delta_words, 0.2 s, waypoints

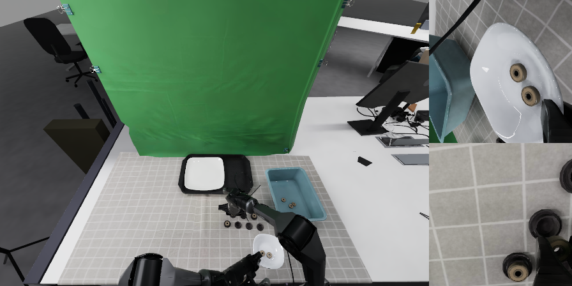R 80 877 363, 3 99 12, 100 -2 -8, 21. L 157 839 155, 64 66 40, -55 75 -37, 3. Camera 923, -1 72 69, 100 2 0

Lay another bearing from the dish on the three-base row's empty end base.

R down 3 near 1 tipaway 0 close 14 L right 0 tipaway 0 close 3
